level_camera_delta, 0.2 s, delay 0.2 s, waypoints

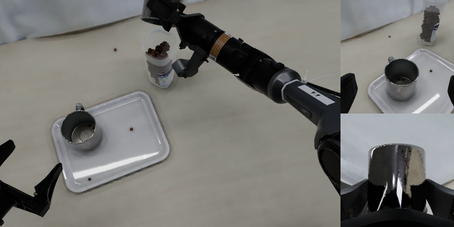R -12 531 424, -75 7 65, 39 84 37, 79. L -254 583 129, 38 40 84, 91 0 -41, 99. Camera 773, 0 94 35, 100 0 0

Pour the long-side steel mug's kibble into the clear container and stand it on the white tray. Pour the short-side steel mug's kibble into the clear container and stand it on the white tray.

R483494471478500509476 L501499500500500500501
